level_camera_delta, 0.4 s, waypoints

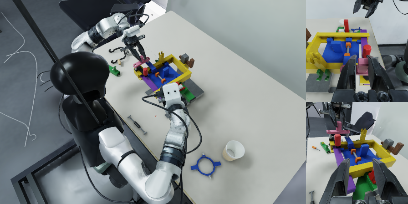R 53 550 402, -18 17 97, 97 -16 20, 33. L -42 543 537, 54 41 -73, -81 2 -59, 16. Camera 824, 0 85 52, 100 0 0

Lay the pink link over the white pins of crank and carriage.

R500500500500500500499 L500506501498498499484
